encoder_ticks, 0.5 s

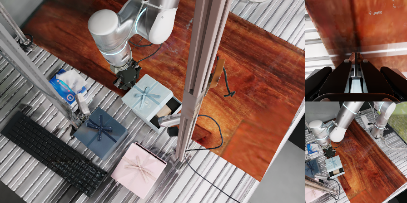R joints 13 -40 -4 97 22 48 91, 648 63 31, 1 21 -98, -99 11 1, 0. Camera 986 424 1370, -24 -18 -95, -60 80 0
2200,1595,2007,3155,2293,2597,3086,0

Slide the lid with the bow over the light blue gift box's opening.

2226,1612,2008,3150,2284,2585,3119,0
